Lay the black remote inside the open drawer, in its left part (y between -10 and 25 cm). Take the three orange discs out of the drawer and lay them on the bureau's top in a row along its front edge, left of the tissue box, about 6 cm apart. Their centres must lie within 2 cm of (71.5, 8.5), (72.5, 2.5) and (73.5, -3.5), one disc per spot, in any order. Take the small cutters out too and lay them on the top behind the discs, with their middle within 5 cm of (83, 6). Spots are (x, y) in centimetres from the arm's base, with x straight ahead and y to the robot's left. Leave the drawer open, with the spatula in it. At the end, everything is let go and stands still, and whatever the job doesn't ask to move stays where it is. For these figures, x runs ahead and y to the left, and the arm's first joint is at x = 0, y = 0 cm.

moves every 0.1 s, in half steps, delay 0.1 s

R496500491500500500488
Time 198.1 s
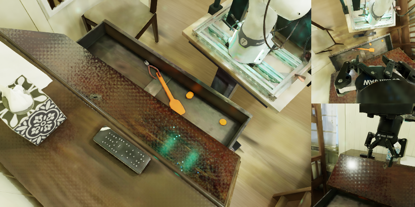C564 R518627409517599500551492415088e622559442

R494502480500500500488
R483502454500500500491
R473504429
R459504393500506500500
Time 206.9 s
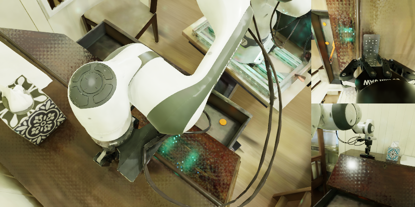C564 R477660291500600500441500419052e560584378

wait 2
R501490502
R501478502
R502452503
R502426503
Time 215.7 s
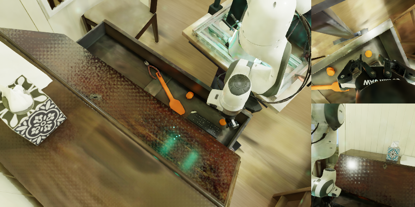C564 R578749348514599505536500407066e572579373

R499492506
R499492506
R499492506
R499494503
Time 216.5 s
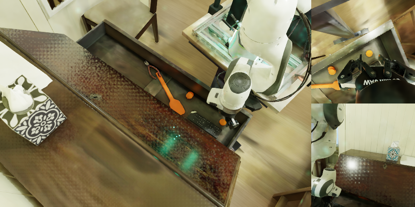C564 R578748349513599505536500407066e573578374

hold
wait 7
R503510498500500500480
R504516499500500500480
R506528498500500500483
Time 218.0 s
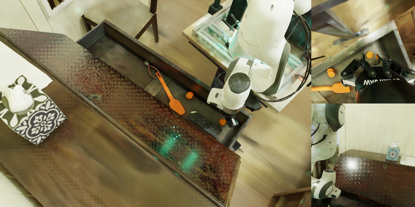C564 R579751350514599505536499407046e571581372

R500538493
R497532495
R494530495
R494524495
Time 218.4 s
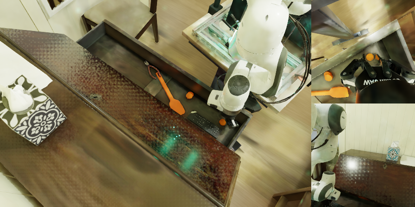C564 R580754350515599504536499407046e570584370

R492520496
R492516496
R492514496
R492514496
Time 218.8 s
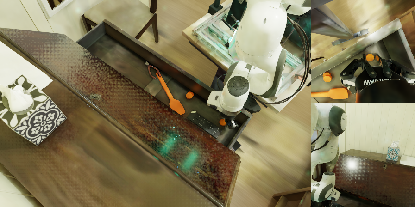C564 R580755350515599504536499407046e569585369

R493514497
R495514496
R496510498
R499506498
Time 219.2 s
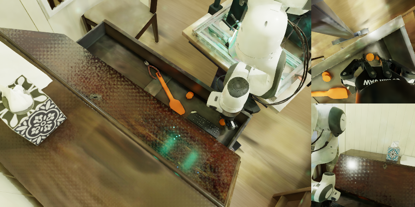C564 R580756349514599505537499407046e570586368

hold
hold
hold
hold
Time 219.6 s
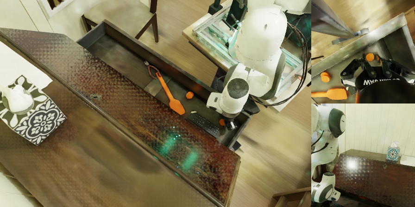C564 R579757349513599505537500407046e570587367

hold
hold
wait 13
R501498504
R501500504502500499460
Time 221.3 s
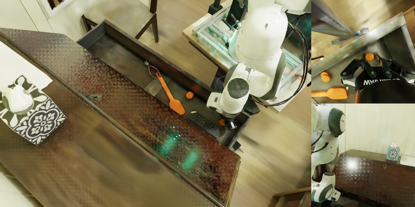C564 R579757349513599505536500407046e570587367

R499500503502500499460
R499500503502500499460
R501500502502500499467
R501500502502500499470
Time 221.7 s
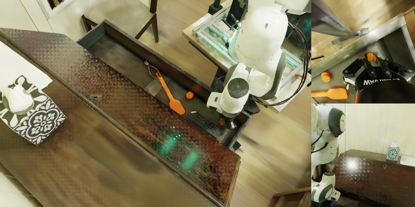C564 R579757349513599505536500407030e570587367

R501500502502500499470
R498490501502500499470
R497478502
R489452498
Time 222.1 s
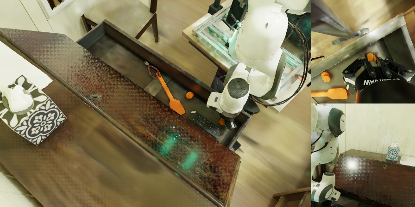C564 R579756349513599505537500407030e570586368

R482430498
R461400488501500502490
R444378482
R422356471502500506490
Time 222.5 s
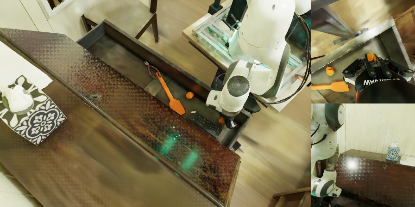C564 R576748347514599506537500407030e573579374

R408342464503500508490
R396338454503500508490
R391340446502500506490
R384346439
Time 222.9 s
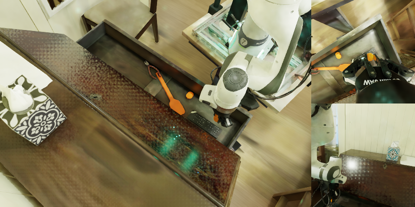C564 R564727342511599507536503407030e581565391

R378354435499500498490
R375362433497500495490
R371368428496500493490
R371376423498500494490
